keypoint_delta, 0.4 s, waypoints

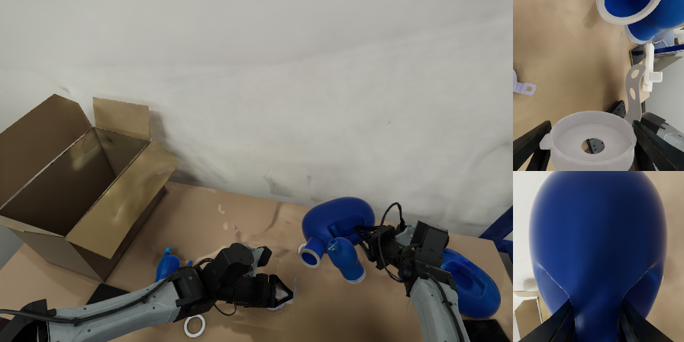R 284 665 391, -42 49 77, 25 87 -41, 30. L 51 684 236, 79 60 9, 60 -76 -24, 65. Camera 864, 0 73 69, 100 0 0

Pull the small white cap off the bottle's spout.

R527504508539559483517502500 L516559569445554581481460586
